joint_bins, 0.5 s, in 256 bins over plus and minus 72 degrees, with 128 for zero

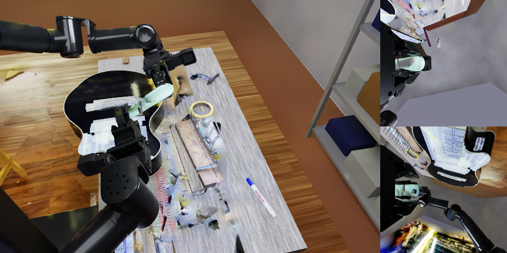R joints -33 -37 37 -98 52 -57 8, 394 24 268, 5 98 -17, -28 18 94, 58. L joints -52 32 -39 -57 86 74 -61, 506 85 292, -4 -98 18, -28 18 94, 41. Camera 440 -581 855, 14 66 -74, 98 -21 0

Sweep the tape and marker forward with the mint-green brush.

128 128 128 128 128 128 128 40 128 128 128 128 128 128 128 0
